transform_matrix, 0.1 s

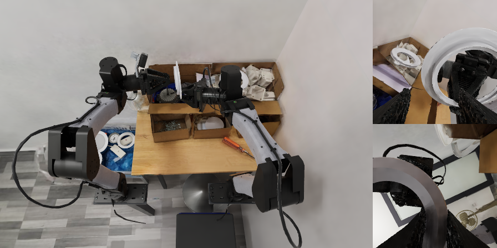R 289 -12 279, 24 95 -20, -44 -8 -89, 24. L 340 35 298, 15 -99 0, -84 -13 52, 56. Camera -144 -36 848, 48 0 -88, 0 -100 0
right matrix: 0.866 -0.440 0.237 0.289 -0.298 -0.075 0.952 -0.012 -0.401 -0.895 -0.196 0.279; gripper: 0.024
left matrix: 0.519 -0.842 0.149 0.340 0.075 -0.129 -0.989 0.035 0.852 0.524 -0.004 0.298; gripper: 0.056

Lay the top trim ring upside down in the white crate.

right gripper: 0.019
left matrix: 0.502 -0.845 0.185 0.355 0.101 -0.155 -0.983 0.008 0.859 0.512 0.008 0.305; gripper: 0.055
